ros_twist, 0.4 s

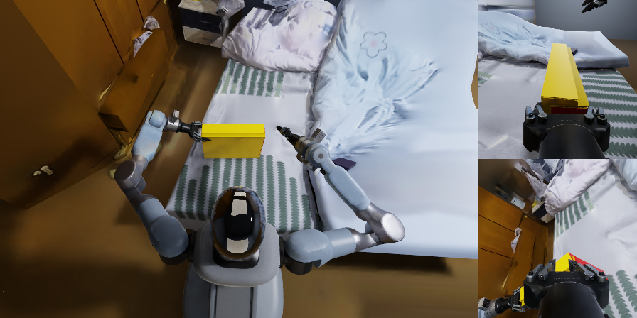R 574 -171 402, 75 41 -52, -12 -68 -72, 27. L 630 175 233, 9 -87 -49, -100 -10 -1, 69. Camera -142 2 1398, 48 1 -88, 6 -100 2

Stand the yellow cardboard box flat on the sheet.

right_twist: {linear: {x: -0.012, y: -0.104, z: 0.010}, angular: {x: 0.00, y: 0.00, z: 0.13}}
right_gripper: {position: 0.027}
left_twist: {linear: {x: -0.101, y: 0.007, z: -0.001}, angular: {x: 0.06, y: -0.64, z: -0.13}}
left_gripper: {position: 0.028}
